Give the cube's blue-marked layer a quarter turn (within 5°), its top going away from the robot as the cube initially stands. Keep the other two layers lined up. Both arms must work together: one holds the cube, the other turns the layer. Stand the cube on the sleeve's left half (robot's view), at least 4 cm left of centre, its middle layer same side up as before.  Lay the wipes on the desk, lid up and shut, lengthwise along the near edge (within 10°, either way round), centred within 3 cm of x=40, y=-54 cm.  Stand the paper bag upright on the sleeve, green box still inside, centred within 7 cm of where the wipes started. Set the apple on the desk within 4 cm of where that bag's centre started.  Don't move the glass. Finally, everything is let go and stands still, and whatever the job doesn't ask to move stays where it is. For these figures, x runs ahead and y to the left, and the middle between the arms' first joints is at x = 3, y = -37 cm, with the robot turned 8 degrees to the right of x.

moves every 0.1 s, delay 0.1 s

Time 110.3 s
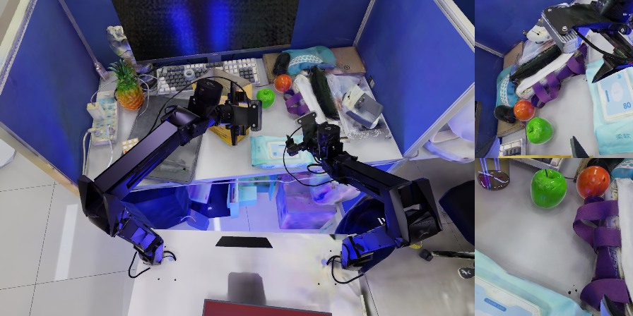C561 R550704392471549583590484541085 L513662378578547541500566425044

R490506524499498496500 L498490502491491498500
R490507523499498496500 L496496504490491499500
R488509527499498495500 L495497506489490499500
R485511532498498493500 L493494507489489499500
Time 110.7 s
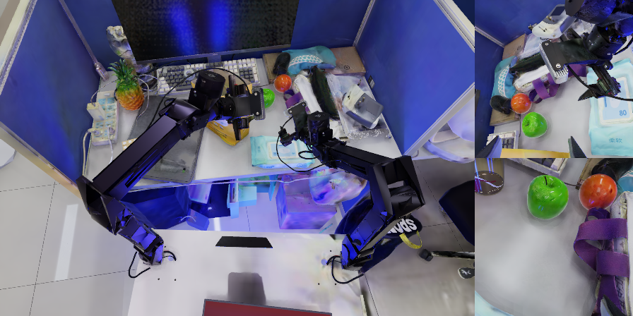C561 R546707404472551581588479543085 L513657379575549543509558419042

R490508522498498495500 L494497506491491499500
R490509522498498495500 L491501508491491499495
R488510527498498494500 L489505511490490499495
R486512531498498493500 L487504512489489499500
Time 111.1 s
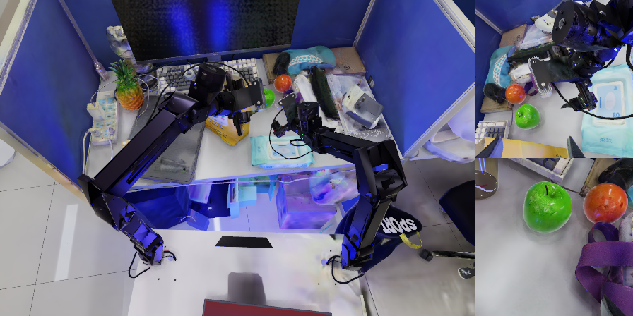C561 R541710415473554580585475546085 L512655380573552545518549414040

R490510521498499495500 L490504509491492500500
R490509521498499495500 L489505510491492500500
R488509527498498494500 L487507512490491499500
R485511531498497493500 L485508513488489499500
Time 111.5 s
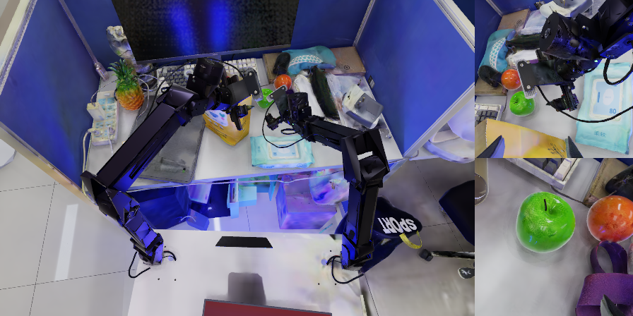C561 R536714426474556579583470548085 L508655384569557546526539412039

R490510520497498495500 L489506509491492499500
R497506507498499497500 L487507512488490498500
L482509516485487498500
L485508512488490499500
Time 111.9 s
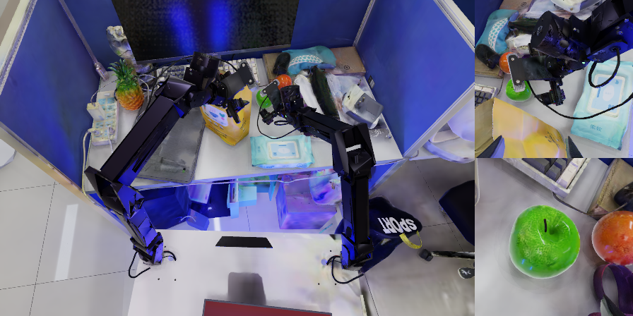C561 R533717433475559577580467551085 L504657389565561546537527411039

L487509509488491499500
L488507510489491498500
L487508511488491498500
L490507507492493500500
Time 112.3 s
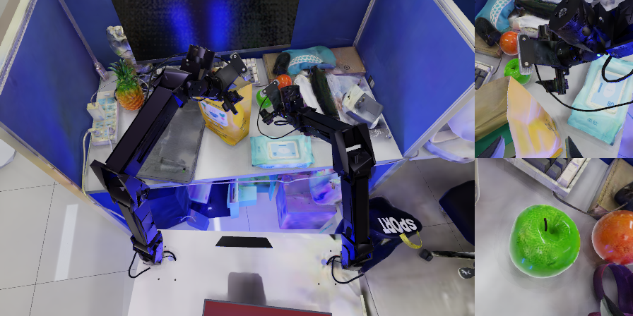C561 R533717433476560577580467551085 L500659394561566544548514413039

L492505505493495500500
L492504505494495500500
L492505505493494499500
L492506505493494500500
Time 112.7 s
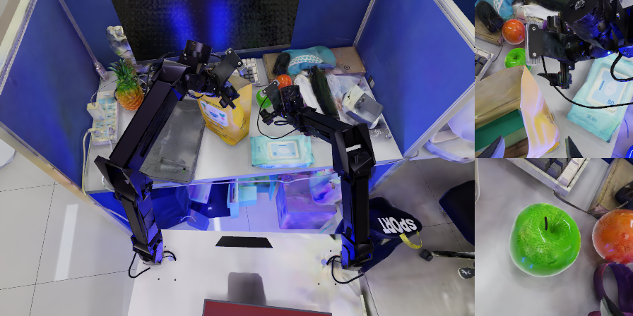C561 R533717433476560576580467551085 L497660397559569543553507416039

L493505505494495500500
L493505505494495500500
L493505504494496500500
L495504502496497500500
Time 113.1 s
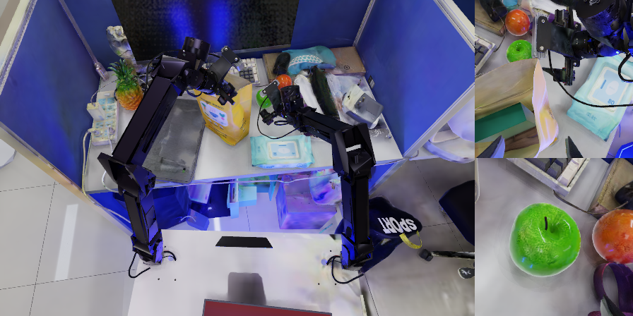C561 R533717433476560576580467551085 L495661399557571542558501418039

L497504500498498500500
L498502500
hold
hold
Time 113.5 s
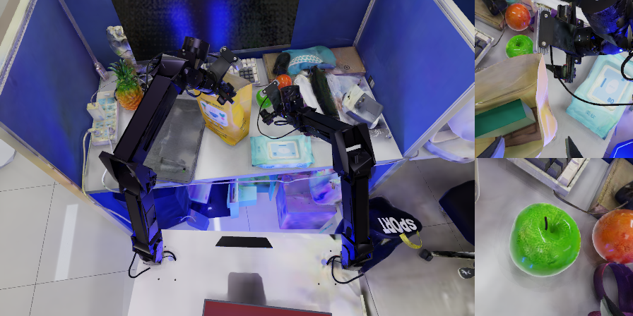C561 R533717433476560576580467551085 L495662399556572540559499419039

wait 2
R498499503
R497499506
R494501510
R493508512
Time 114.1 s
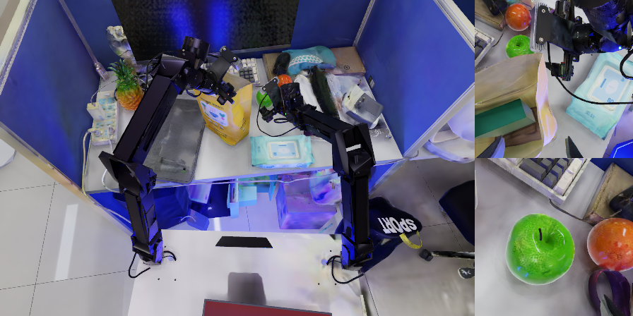C561 R533714435475558578580467550085 L495662399556572541559499420039

R492514515 L503505504
R491517518 L508510507500498501500
R492520519 L512516511
R493522518 L516523513
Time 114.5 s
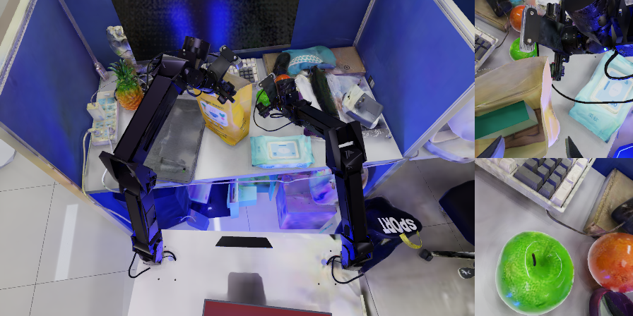C561 R530717442476558577580467550085 L495662401555572543561500421039

R494520516 L515523513
R494518514 L514520512
R496515510 L511515510
R497513507 L508512507
